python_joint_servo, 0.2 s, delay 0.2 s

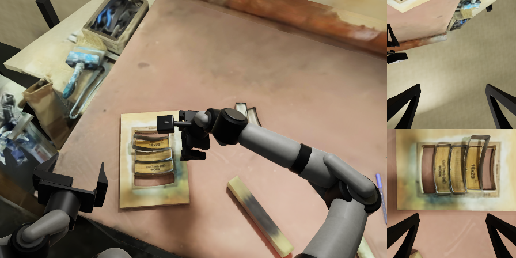R joints -67 34 -56 -115 22 56 -61, 415 43 123, -5 42 -90, 100 9 -1, 89. L joints 30 69 125 -142 -6 -80 -55, 278 251 326, 93 -2 -36, 12 96 26, 89. Camera 29 18 999, 44 0 -90, 1 -100 1
right.servo_j([-1.162, 0.601, -0.976, -1.999, 0.381, 0.980, -1.068])
right.gripper.move(0.089)
left.servo_j([0.515, 1.204, 2.183, -2.487, -0.106, -1.389, -0.966])
left.gripper.move(0.089)

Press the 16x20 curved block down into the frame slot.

right.servo_j([-1.166, 0.601, -0.962, -2.007, 0.386, 0.978, -1.065])
right.gripper.move(0.090)
